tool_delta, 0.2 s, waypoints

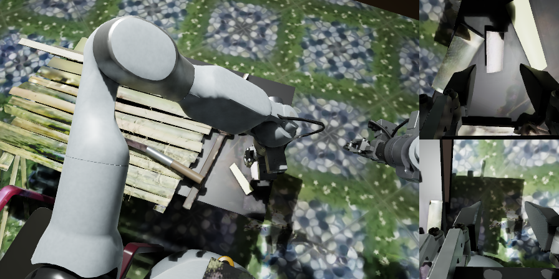R 409 796 304, -8 92 38, 93 20 -31, 46. L 147 878 286, 0 100 0, -99 0 -11, 48. Camera 914, 0 92 39, 100 0 0

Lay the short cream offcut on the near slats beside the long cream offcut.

R500500500500500500501 L498499507500500501493
